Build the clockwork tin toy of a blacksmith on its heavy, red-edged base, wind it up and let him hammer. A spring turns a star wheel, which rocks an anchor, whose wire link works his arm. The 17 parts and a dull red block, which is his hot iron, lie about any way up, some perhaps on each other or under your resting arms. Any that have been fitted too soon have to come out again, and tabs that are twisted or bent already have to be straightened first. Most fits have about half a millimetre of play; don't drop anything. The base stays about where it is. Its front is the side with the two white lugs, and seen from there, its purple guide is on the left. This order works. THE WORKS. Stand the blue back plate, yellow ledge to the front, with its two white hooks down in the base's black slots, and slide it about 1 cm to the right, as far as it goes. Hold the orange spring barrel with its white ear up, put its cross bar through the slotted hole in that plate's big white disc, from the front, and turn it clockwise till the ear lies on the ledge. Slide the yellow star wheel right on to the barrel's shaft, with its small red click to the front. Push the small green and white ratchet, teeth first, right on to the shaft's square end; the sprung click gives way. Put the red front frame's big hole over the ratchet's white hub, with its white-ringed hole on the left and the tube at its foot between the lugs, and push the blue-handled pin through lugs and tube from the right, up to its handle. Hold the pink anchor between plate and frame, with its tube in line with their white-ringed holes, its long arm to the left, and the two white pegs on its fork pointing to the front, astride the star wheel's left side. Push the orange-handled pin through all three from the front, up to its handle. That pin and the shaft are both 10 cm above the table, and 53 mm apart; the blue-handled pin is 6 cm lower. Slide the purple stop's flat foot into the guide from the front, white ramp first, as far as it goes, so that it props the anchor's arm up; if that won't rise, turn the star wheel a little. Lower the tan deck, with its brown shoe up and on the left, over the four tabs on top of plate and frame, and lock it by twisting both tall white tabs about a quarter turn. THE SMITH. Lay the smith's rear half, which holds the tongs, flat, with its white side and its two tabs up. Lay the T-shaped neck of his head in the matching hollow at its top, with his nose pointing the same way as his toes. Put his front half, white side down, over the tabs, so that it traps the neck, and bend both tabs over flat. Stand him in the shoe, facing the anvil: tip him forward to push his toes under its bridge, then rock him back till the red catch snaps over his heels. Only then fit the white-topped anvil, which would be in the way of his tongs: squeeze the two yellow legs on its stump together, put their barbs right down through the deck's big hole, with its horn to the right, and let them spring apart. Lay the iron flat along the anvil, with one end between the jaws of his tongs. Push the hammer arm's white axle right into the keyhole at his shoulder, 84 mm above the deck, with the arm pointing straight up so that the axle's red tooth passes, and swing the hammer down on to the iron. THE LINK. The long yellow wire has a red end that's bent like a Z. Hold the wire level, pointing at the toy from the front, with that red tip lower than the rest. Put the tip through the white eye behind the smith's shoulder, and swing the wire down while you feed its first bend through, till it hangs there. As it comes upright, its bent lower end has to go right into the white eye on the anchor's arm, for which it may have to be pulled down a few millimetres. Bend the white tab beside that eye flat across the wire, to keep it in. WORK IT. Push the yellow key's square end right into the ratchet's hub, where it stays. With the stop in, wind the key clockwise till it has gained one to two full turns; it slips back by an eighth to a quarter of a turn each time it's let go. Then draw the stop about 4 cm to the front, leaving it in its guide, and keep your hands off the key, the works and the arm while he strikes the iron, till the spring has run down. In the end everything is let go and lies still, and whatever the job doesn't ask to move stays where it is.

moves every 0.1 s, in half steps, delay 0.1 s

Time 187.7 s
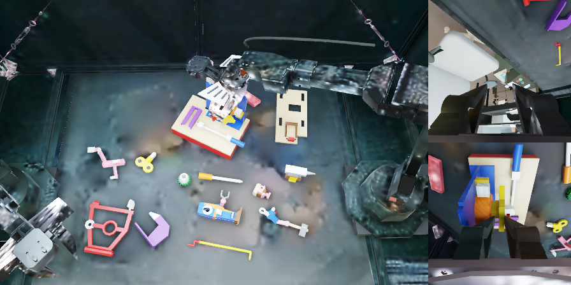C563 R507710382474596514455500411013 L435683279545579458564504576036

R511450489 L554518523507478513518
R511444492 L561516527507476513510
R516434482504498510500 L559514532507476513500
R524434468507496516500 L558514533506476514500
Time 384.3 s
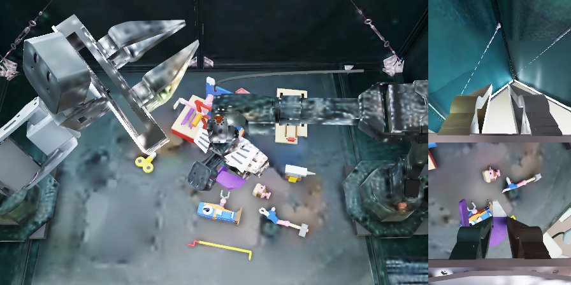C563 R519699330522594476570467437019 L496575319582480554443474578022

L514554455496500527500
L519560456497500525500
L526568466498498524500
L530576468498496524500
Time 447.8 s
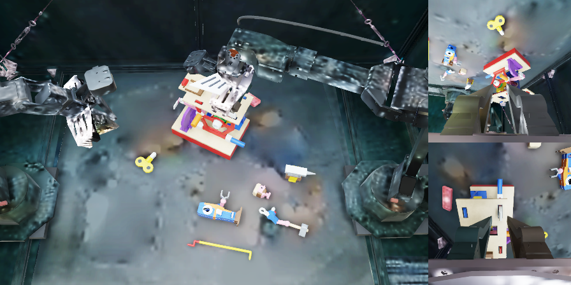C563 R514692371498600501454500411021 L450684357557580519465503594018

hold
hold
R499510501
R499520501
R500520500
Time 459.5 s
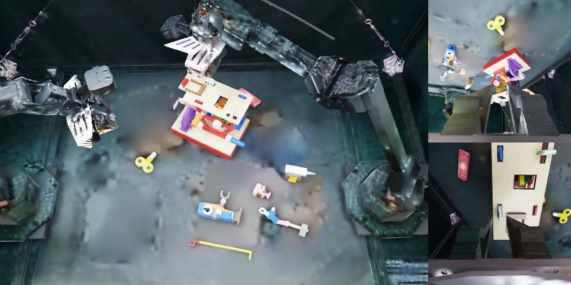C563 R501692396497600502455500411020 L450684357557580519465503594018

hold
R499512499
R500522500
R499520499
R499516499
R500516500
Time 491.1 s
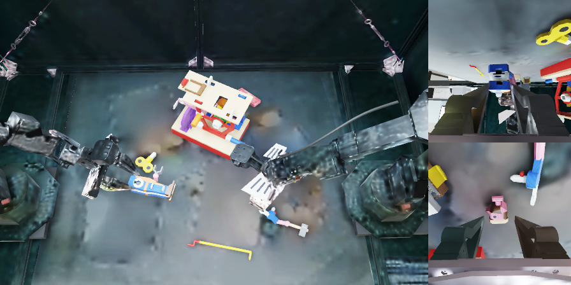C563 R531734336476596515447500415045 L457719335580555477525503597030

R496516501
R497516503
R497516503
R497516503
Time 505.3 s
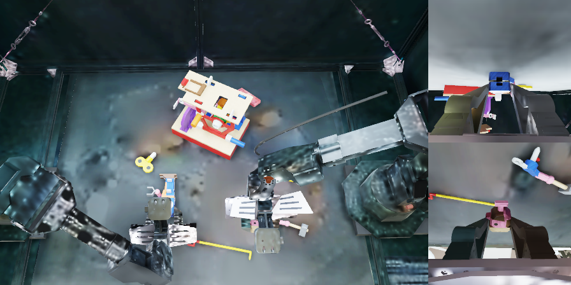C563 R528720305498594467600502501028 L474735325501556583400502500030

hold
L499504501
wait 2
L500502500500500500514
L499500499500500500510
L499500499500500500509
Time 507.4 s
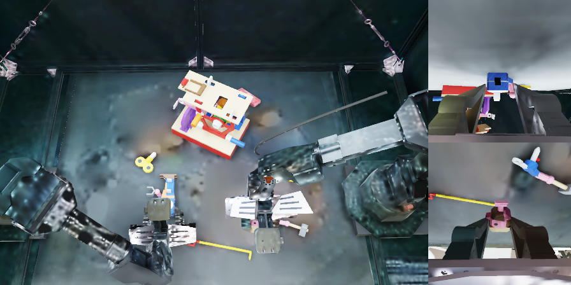C563 R528720305498594467600502501028 L474735325500556583400502499040

L509418401496504496500
L521424401483508489500
L536430411472512483500
L547436431466514477500
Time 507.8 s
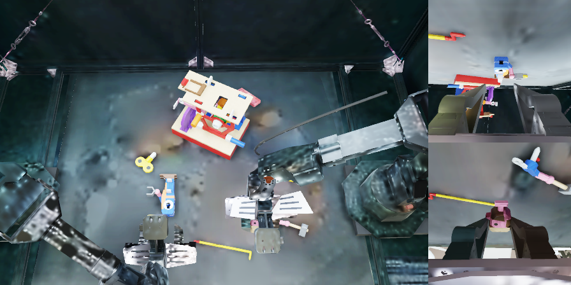C563 R528720305498594467600502501028 L476722309504559580400504501040

L553442442463516474500
L551438447463518471500
L551434444463520471500
L550426442465522470500
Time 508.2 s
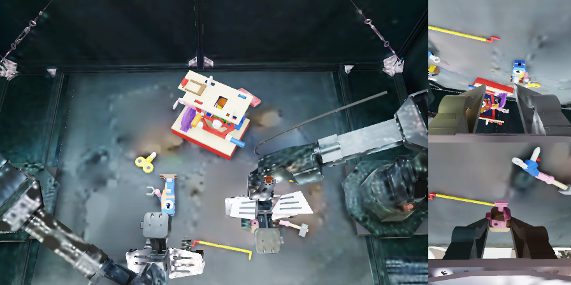C563 R528720305498594467600502501028 L483714301517571568402517506040

L550422442466522471500
L547414442466522469500
L544410442466520469500
L541402445468522467500
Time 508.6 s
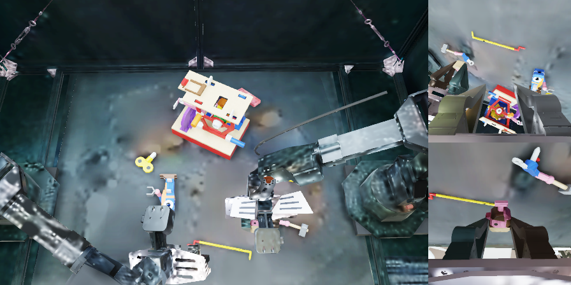C563 R528720305498594467600502501028 L491700292538579548408537512040

L539396445469522469500
L533388445469522466500
L529384446469522466500
L523380449471522464500
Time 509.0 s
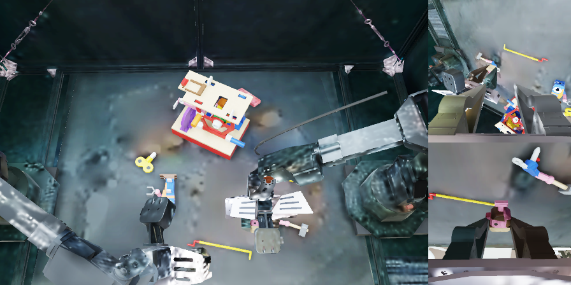C563 R528720305498594467600502501028 L497684284556578528418555513040

L520374452471522464500
L517370458472522463500
L516366462473522462500
L523370475476516459500
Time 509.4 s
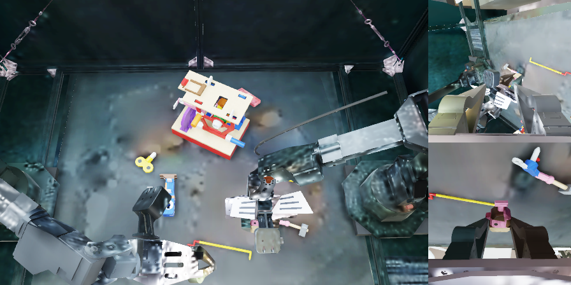C563 R528720305498594467600502501028 L499664278573568509431572510040

L528374486478512457500
L541386505481506455500
L551392520482500453500
L558402533485498453500
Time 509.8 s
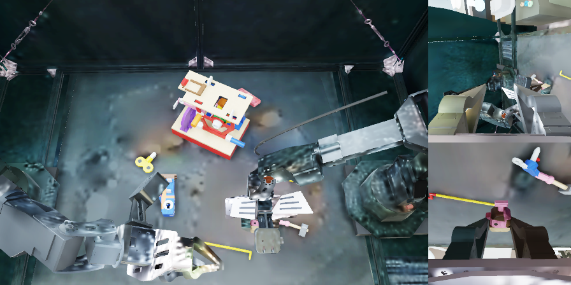C563 R528720305498594467600502501028 L504646276587549497451587503040

L556404534488500453500
L555408533489504452500
L553410532490506450500
L546416527492512452500
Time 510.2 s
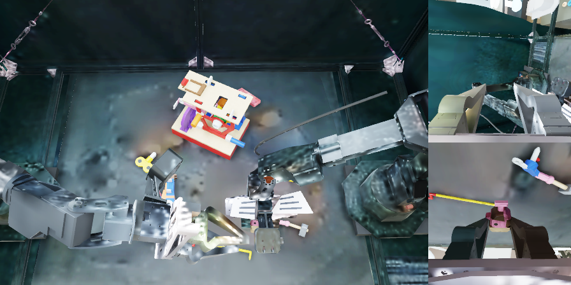C563 R528720305498594467600502501028 L513631281597524494475597494040

L542426523495516455500
L534440514499524462500
L528452509503530466500
L520476500503522477500
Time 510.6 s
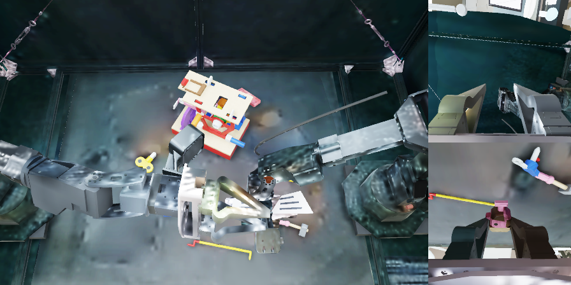C563 R528720305498594467600502501028 L519618285599498483500599490040

L513496499501512490500
L509510494504504499500
L509510492
L509512494
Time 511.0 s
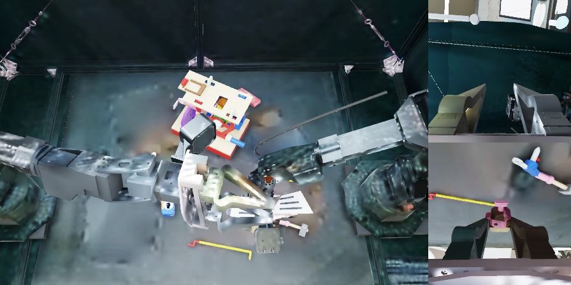C563 R528720305498594467600502501028 L520615286597491477507599489040

L509510494
L506506494
L503502497
hold
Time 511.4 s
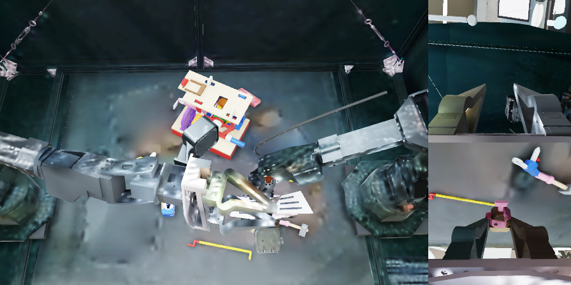C563 R528720305498594467600502501028 L521616286597492477506599490040

hold
L500496500
L501500499504516496500
L504502496503530489500
L506504503501524496500
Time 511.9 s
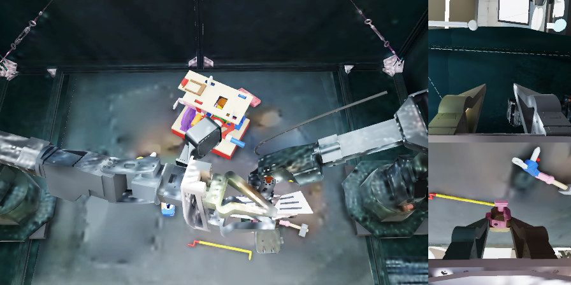C563 R528720305498594467600502501028 L521616284595489471508599491040

L503524506506524506500
L500528500513518510500
L497544500518526513500
L494562508518528519500
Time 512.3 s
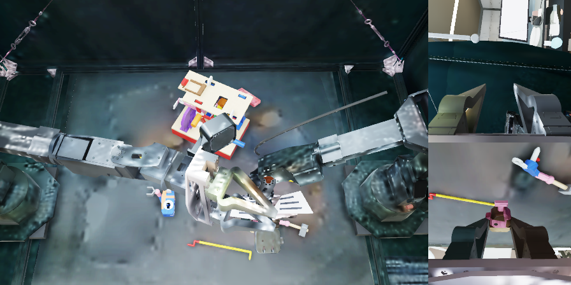C563 R528720305498594467600502501028 L521618284590491457505599490040

L489570517514528526500
L486582523512524533500
L484588527514522537500
L489566520511514526500
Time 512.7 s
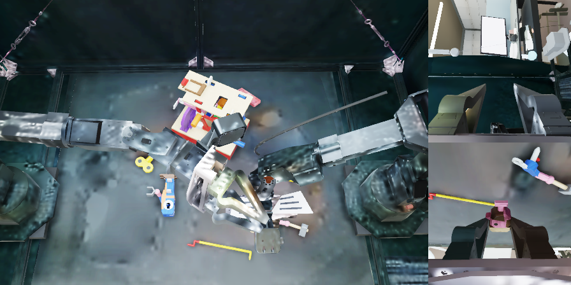C563 R528720305498594467600502501028 L519629286581509442489599500040

L486560525508508526500
L483568528508508531500
L486558525507506527500
L483558534505502528500
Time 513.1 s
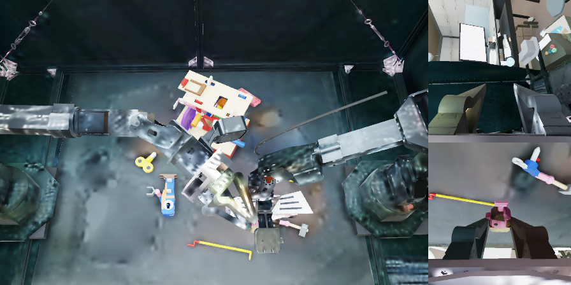C563 R528720305498594467600502501028 L516640289573526437474596508040

L478564538507502533500
L481554532505500528500
L478554538507498530500
L474562542508498534500
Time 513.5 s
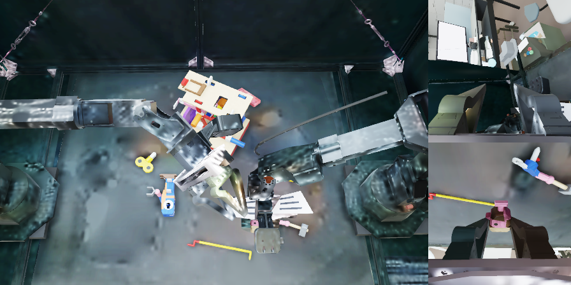C563 R528720305498594467600502501028 L513650295566541437458590514040

L479552535505498528500
L476552541507496530500
L471556545507494533500
L474548539505494528500
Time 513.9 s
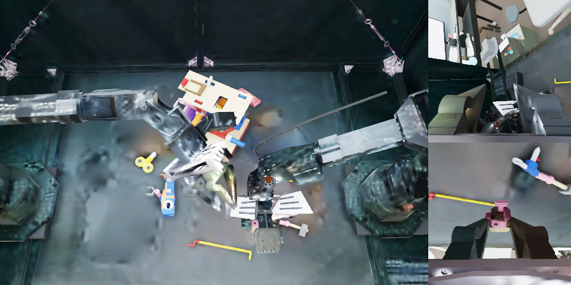C563 R528720305498594467600502501028 L508658301558555440443580519040

L473548544505492531500
L467554546505490534500
L471542539505492528500
L470542544505490528500
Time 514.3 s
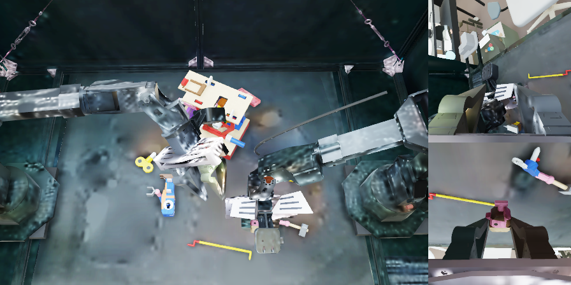C563 R528720305498594467600502501028 L504666307549567444430569520040

L464544549507488533500
L470538541507490527500
L467538544505488528500
L460544548507486533500
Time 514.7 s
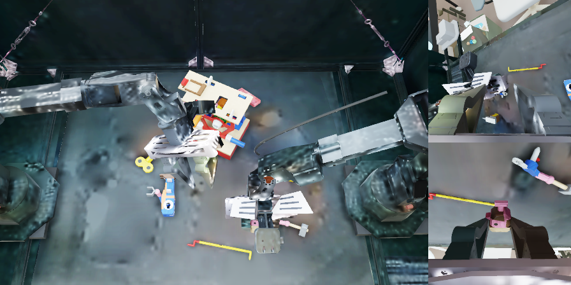C563 R528720305498594467600502501028 L498673316539578451418553520040

L469536539505488525500
L466538545507486527500
L460540548508484531500
L466534539505486525500
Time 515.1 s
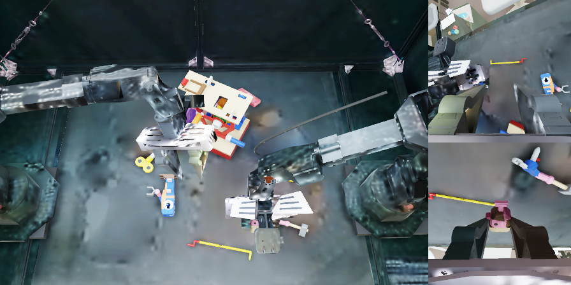C563 R528720305498594467600502501028 L492679323528586458409538517040

L464536544507484527500
L456536549510482533500
L464532538507484527500
L466540539505484525500
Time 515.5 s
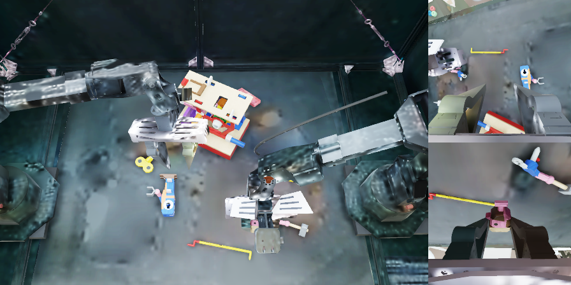C563 R528720305498594467600502501028 L485684331516592465403522512040

L464550541507482527500
L466550539508482526500
L474560528506486520500
L481574521503488514500
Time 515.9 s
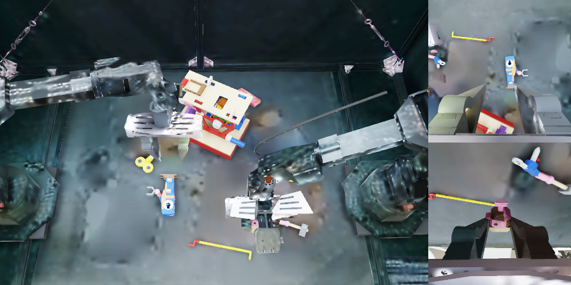C563 R528720305498594467600502501028 L480691338506595470400508505040

L484586518501488513500
L490564515503490509500
L493566507500494506500
L493576501
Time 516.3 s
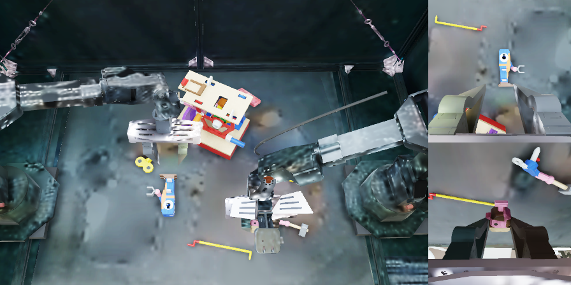C563 R528720305498594467600502501028 L478703341501596472400502501040

L494582500
L494564500
L493556499
L490548499
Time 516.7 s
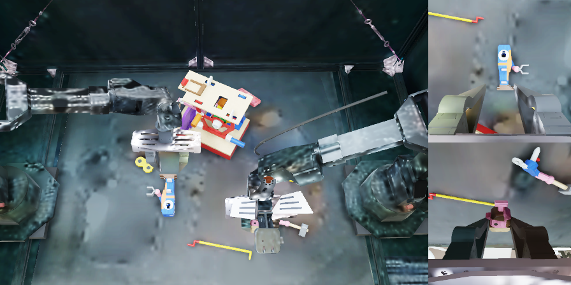C563 R528720305498594467600502501028 L477713341501596472400501501040

L490546499500496503500
L490540499
L490532499
L492528497
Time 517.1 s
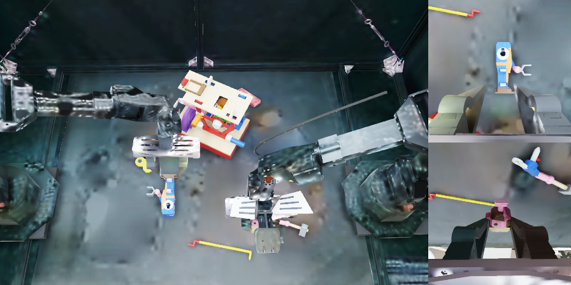C563 R528720305498594467600502501028 L477721341501596473400501500040

L492524497
L492524497
L493522499
L493522499
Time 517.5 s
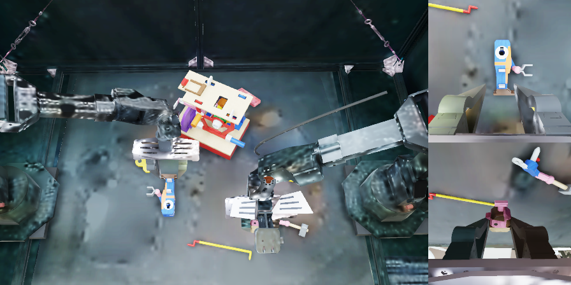C563 R528720305498594467600502501028 L476724341501596473400501501040

L492518497
L493510496
L494508497
L494506497
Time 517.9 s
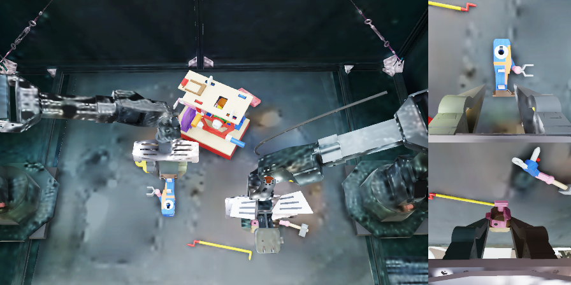C563 R528720305498594467600502501028 L476726341501596473400501501040

L493506499
L493506499
L496504499
hold
hold
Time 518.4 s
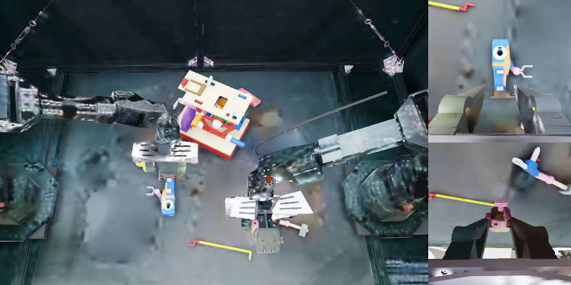C563 R528720305498594467600502501028 L475727341500596473400500500040

hold
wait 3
L501514496501500499495
L503528494501500499495
L501534493
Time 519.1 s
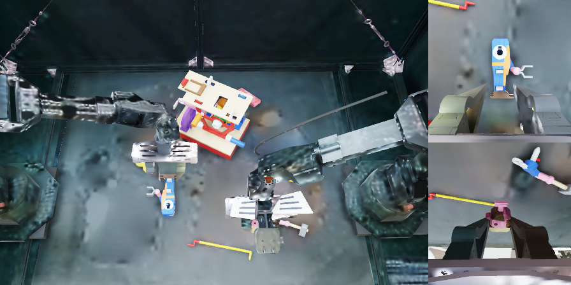C563 R528720305498594467600502501028 L475728341501596473400501499037

L500526492
L499522490
L499520490
L499520487
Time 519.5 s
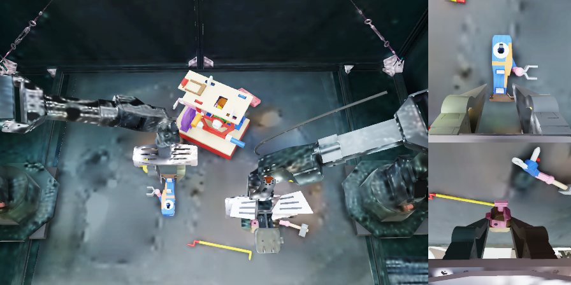C563 R528720305498594467600502501028 L475732341501596473400501497036

L500518489
L502518487
L500518486
L500518486
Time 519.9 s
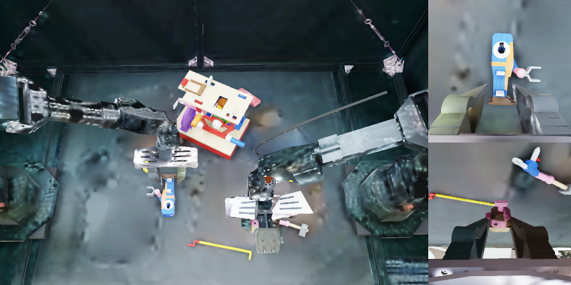C563 R528720305498594467600502501028 L475735341502596473400501497035

L500512486
L499508487
L500506489
L500504492
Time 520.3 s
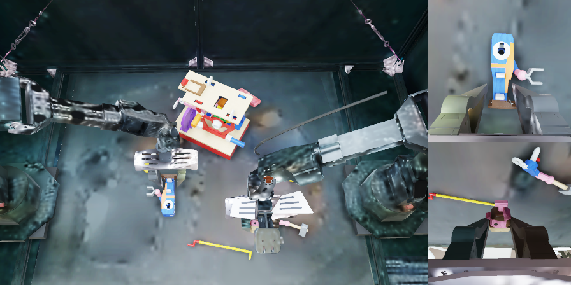C563 R528720305498594467600502501028 L475736340502596473400501497035

L500504492
L499502490
L500502492
L500502494
hold
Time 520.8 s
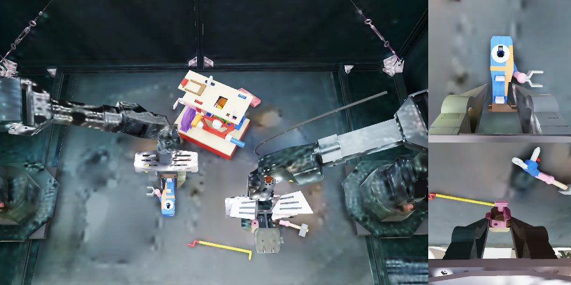C563 R528720305498594467600502501028 L475737339501596473400501499035

hold
hold
L500500500500500500464
L500500500500500500464
L500500500500500500478
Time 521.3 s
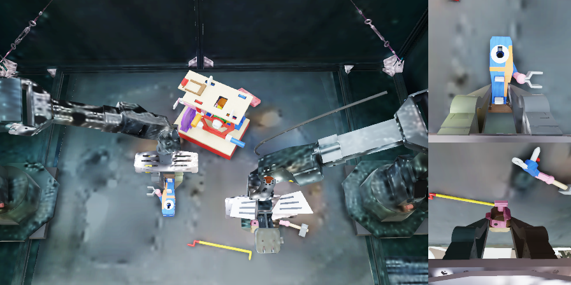C563 R528720305498594467600502501028 L475737339501596473400501499022

L500500500500500500479
L500500500500500500479
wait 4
R470496498
R439494495 L500498500
R417488495 L500496500497500500490
R435488497
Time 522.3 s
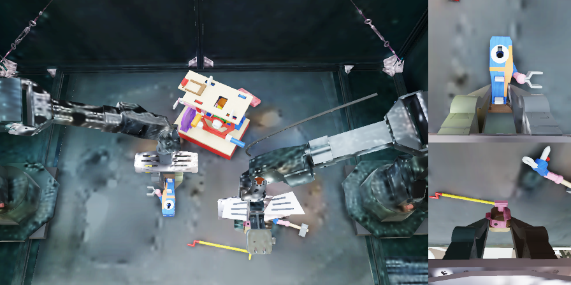C563 R522720304499594467600501502028 L475737339501596473400501499022

R435490497 L501496501
R425492498501500501490 L501496501
R414492498 L503496503497498500490
R435490499 L503496503
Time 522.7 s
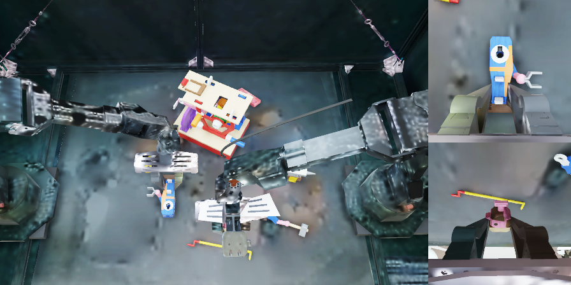C563 R512720304500594467600501502028 L475737338501596472400501499022

R434494501 L504496504
R424496502 L506494506497498497490
R414498504503502503490 L503494506
R411500506 L501494504496500499490
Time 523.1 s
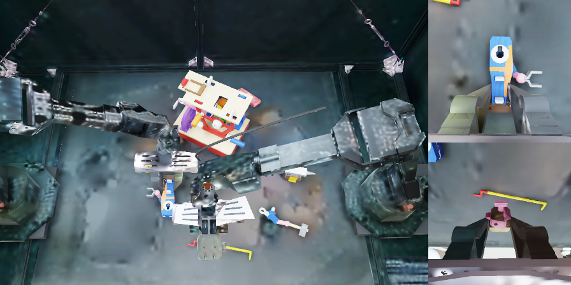C563 R499721303501595467600500503028 L475736338501596470400500499022

R411504509 L503494503
R432498508 L501494501
R439498512503502503490 L501494501497500500490
R436500512 L503494503494500500490
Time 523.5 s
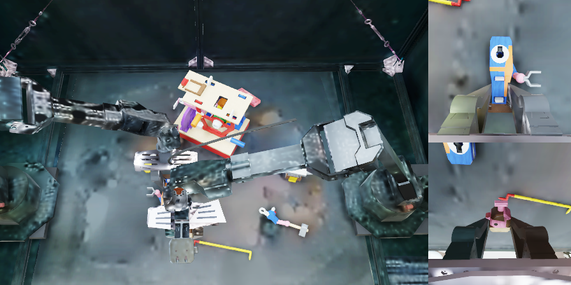C563 R487724302501595468600500503028 L475736338501595469400501499022

R438504514 L503494503
R443504517501504504490 L503496503
R459514521501504504490
R470516524503504506490
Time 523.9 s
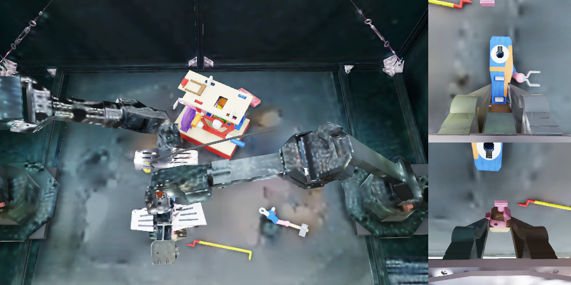C563 R478728303502595470600499503028 L475735339501594467400500499022

R477514522501504504490
R481508521500502506490
R484502521500502506490
R487500518499502507490
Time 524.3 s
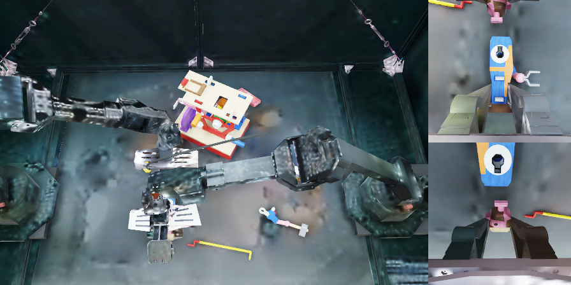C563 R476734304502595470600498503028 L475735339501594467400500499022

R489500517500502506490
R493502516
R497504517
R497504517
